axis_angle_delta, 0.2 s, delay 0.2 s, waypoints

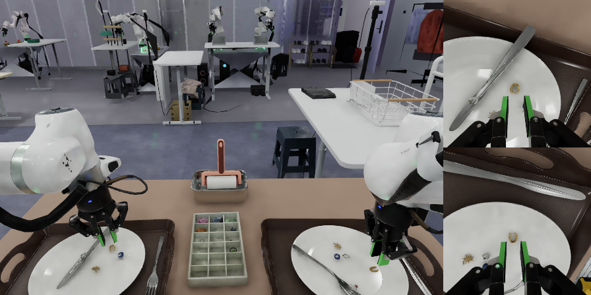R 386 -359 56, 0 0 -100, -98 -18 0, 23. L 444 292 56, 5 -7 -100, 34 -93 9, 25. Camera -99 -4 572, 90 1 -44, 1 -100 -1

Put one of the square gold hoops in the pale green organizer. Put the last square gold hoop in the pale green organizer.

right position: 0.0 0.5 -1.0; rotation: 0.83 0.36 -0.42 0.4; gripper: 2.3
left position: 0.0 0.0 -1.5; rotation: 0.04 0.47 -0.88 0.5
